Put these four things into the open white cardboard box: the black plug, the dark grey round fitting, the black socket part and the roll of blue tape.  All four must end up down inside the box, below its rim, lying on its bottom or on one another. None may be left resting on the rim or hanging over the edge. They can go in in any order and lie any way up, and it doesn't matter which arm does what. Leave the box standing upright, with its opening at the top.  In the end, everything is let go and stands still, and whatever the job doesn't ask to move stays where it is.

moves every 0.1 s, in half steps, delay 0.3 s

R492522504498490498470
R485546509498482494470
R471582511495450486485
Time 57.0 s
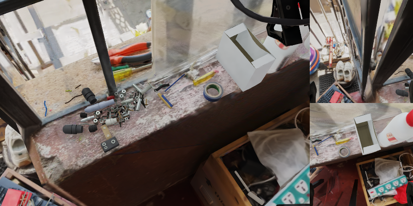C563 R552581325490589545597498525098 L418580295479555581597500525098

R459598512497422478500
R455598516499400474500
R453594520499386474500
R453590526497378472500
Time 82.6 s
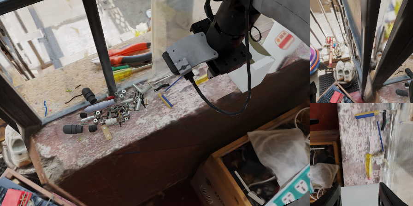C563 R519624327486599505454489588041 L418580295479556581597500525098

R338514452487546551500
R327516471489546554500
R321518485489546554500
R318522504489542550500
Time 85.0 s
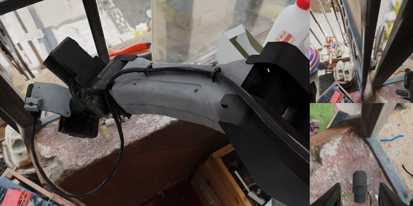C563 R452642310443582504500495600041 L418580295479556581597500525098

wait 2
R504512500
R506522502
R506530502
R508538498
R508538498
R506534498
R504532500
R504532500
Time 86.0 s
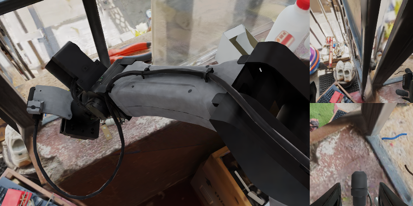C563 R452645310443582504500495600041 L418580295479556581597500525098

R504532498
R506532498
R506524498
R506516498
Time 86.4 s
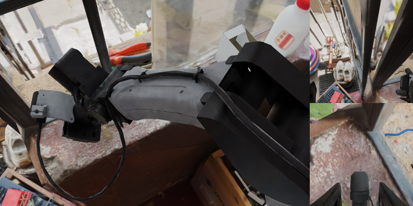C563 R452649310443582504500495600041 L418580295479556581597500525098

R506510498498500500495
R506508498498500498495
R506508498498500498490
R506506498498500498490
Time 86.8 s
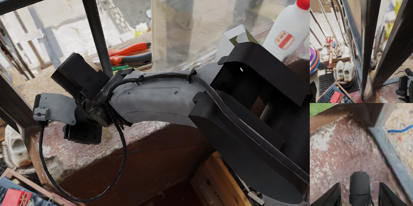C563 R452651310443582504500494600039 L418580295479556581597500525098

R506504498498500498490
R504504498498500500490
R502502500498500500490
R502502498498498500490
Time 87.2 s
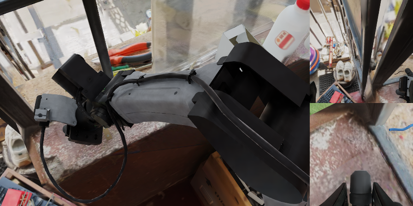C563 R452652310443582504500495600026 L418580295479556581597500525098

R500500498498498500491
R500500498498498500495
R500500498498500500495
R498500498500500500495
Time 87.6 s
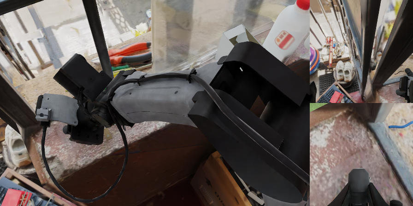C563 R453652310443582504500495600018 L418580295479556581597500525098

R500500498500500500505
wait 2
R500480498
R500460498
R508430498
R514400501
R554376507
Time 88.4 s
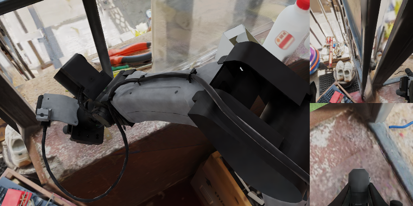C563 R453652310444583503499495600018 L418580295479556581597500525098

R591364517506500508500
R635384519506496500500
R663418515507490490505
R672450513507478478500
